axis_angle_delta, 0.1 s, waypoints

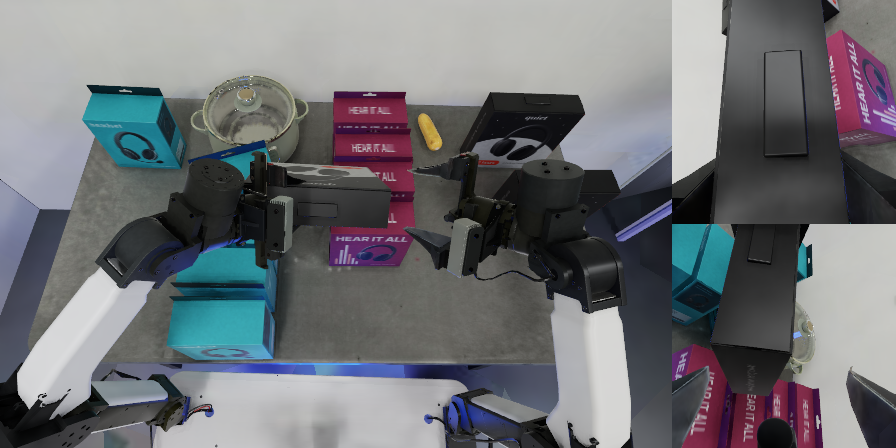R 282 -129 439, 48 75 -45, 66 3 75, 87. L 295 45 400, 56 -62 -55, -70 2 -72, 62. Camera -9 -2 945, 44 -2 -90, 3 -100 4

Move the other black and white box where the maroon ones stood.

right position: 0.0 0.0 0.2; rotation: 0.23 -0.97 0.02 0.5; gripper: 8.8
left position: 0.2 -0.4 2.1; rotation: -0.67 -0.73 -0.10 4.4; gripper: 2.2
